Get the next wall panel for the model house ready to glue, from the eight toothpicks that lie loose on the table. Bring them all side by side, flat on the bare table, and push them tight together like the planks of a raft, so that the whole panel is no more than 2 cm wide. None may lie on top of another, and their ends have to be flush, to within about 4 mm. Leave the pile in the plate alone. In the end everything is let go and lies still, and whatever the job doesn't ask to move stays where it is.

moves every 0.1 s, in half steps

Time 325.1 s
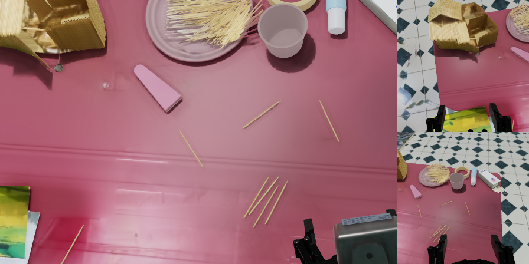C569 R507665278492557582600501509070e520597151 L390666309509582557598504479071e348618202

R499514514492498499460 L509512491494502502460
R498526526484496495460 L519526481488504503460
R497548562467490492472 L543556461478510506471e508510525
R495570589453486489491 L556578446469514508490e517516537
R497568617451484488500 L565590437463520511500
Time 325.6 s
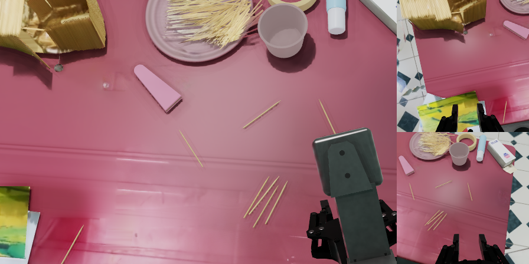C569 R506681287491581558599499517031e525612171 L399679300508591540595504471030e351620208

R495570625449482486500 L570590439463518511500
R499574626449482486500 L568592439463520513500
R502574628447484486500 L566592439463520513500e523508589
R507564614453486483500e583418785 L556582448469518512500
R526574600446486478500e529396783 L549570456473514512500
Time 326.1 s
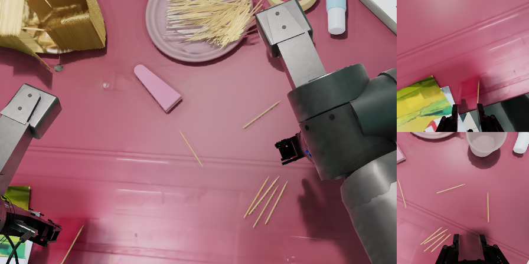C569 R498701308488598517595505532031e534619222 L415701284502600508590501456030e357623225

R553558588454490475500e492402735 L536548469481510507500
R567526585472496476500e467416671 L521530484488508505500e511496543
R543498559493498484500 L508514493e498494528
R507496519
hold
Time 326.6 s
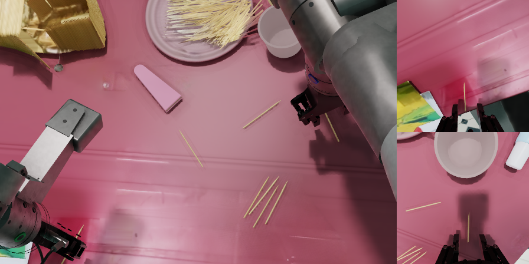C569 R505707319500600500594500535031e531607252 L419706281500600500587500451030e360623232

hold
hold
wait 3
R498508506500502500478 L500506502500498500480
R497514512500502500478 L498514504500498500480
R497518512500500500487 L496518506502500500487e486486529
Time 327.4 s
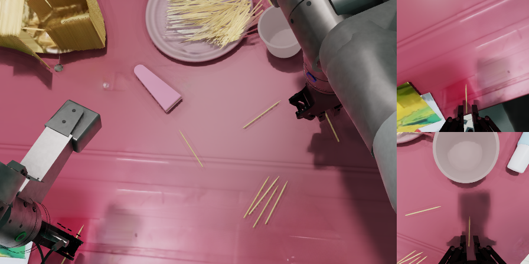C569 R505709321499600500594501534009e529606253 L419708281500600500588500453011e360623233

R499518510 L498518504e483482537
R502518506 L492518507
R502518502 L496520504
R502516500e495490512 L500516500
R502512500e497490512 L502510500e492484531
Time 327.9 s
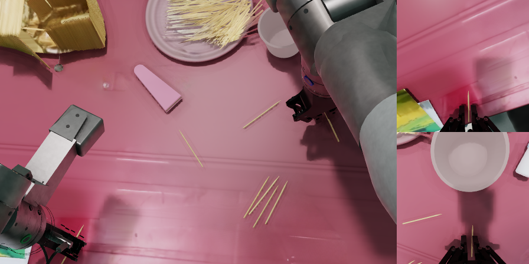C569 R504714321498600500594502534008e526606256 L419713281500600500588500453010e358620238

R508504503 L504504500e492484531
R504500502 L494502506
hold
hold
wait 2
R504502498 L500502498
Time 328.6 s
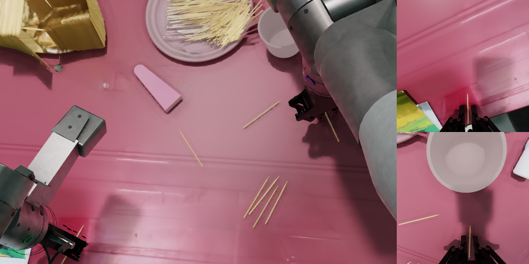C569 R505714322499600500594501534008e526605257 L418713281500600500588500452010e357618241

R506506496 L498504494
R506508494 L495506492
R505508490 L493506490e489486519
R505508490 L493506490e488484523
R503506492 L492504499
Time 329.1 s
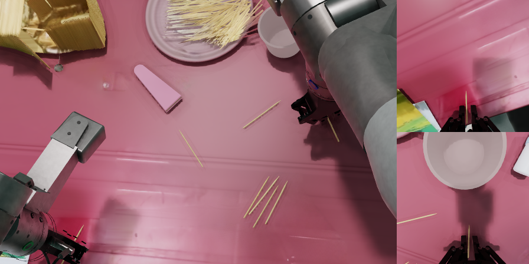C569 R505715321499600501594501534008e527605256 L418714280500600501588500452009e355617243

R503506492 L496502498
R503506492e504494504 L496502498
R503506492e504494504 L496502498
R503506492 L496502498
R503506492 L496502498
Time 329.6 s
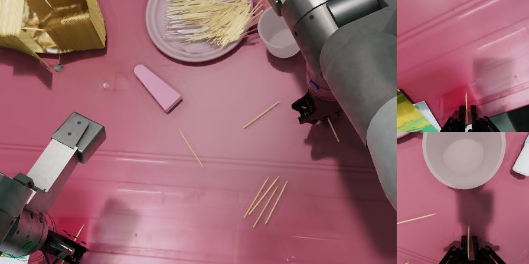C569 R505715321499600501594501534007e527604257 L418714280500600501588500452009e355616244

R503506492 L496502498
R503506492 L496502498
R503506492 L496502498
R503506492 L496502498
R503506492 L496502498
R503506492 L496502498
R503506492 L496502498
R503506492 L496502498
R501508490 L496506494
R501508490 L495508490
R501508490498500500495 L495508490498500502495
R501508490498500500495 L495508492498500502495
R499506490 L496506494
R499506492 L498502494
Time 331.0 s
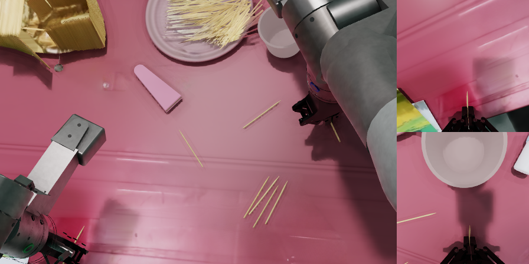C569 R505715321499600501594501534001e528604256 L418715279500600500588500452001e355616244

R500506494 L498502496
R500504494 L498502496
R500494494 L498492496
R500484494 L498482496
R500466498 L504462500e483484513
R500454502 L510448503e479478520
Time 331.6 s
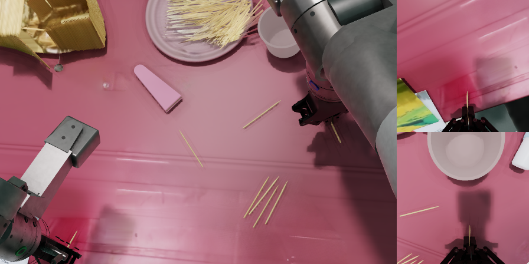C569 R506711319499600499594501534001e530604255 L416711277498600499588501453001e353615244

R500470504 L507464510
R500490502e508488505 L509486507
Re505490508 L506496504
R504496506 L508496503
R500496506 L508496503
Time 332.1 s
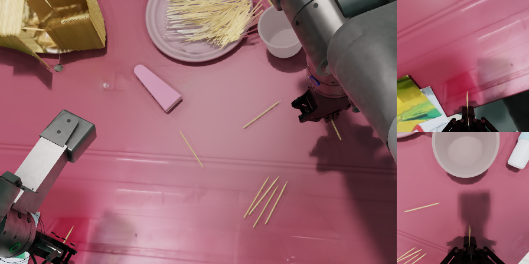C569 R506708319499600500594501534001e533602255 L416708278498600500588501452001e352614246

L508496503
L506496502
L506496502
L504498502
hold
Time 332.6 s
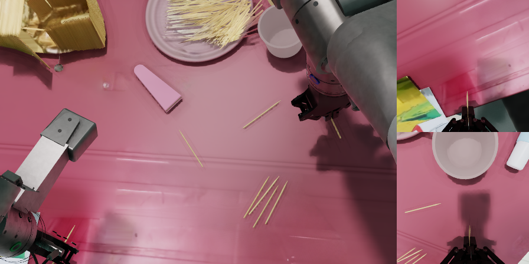C569 R505708320499600500594501534001e533603255 L417708278499600500588501452001e352614246

hold
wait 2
R489498489500512500500
R476498478500524500500
R444498454498546502500
R423498438498564502500
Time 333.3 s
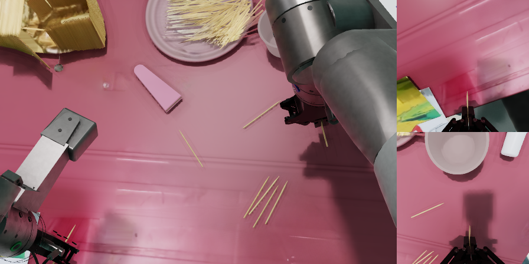C569 R501707316501600501599498514001e530610249 L417708278499600500588501452001e352614246

R406500423498576506500
R401504411496584506500
R407508409496580504500e471542440
R416510422496564506500e483524459
R457506455498538500500
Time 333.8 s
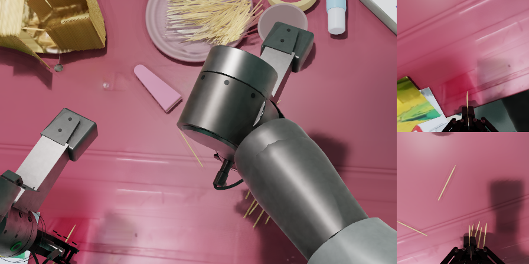C569 R481707299500600501588500453001e522622234 L417708278499600500588501452001e352614246

R468504470498524502500
R483502487500512500500
R494502496
hold
hold
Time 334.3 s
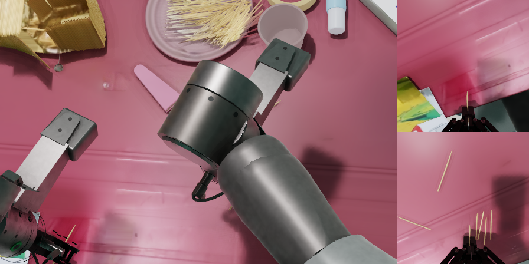C569 R478708297500600500584501446001e519623232 L417708278499600500588501452001e352614246

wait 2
R510514495
R515528491
R515530489
R510524493
R504516498
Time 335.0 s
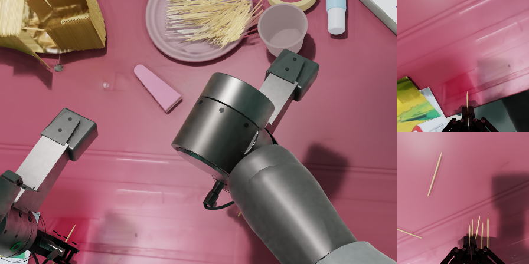C569 R480713296500600500584500445001e520623231 L417708278499600500588501452001e352614246

R500510498e509494509
R498502500500500500509e513492511
R504498504500500500509
R504498504500500500507
hold
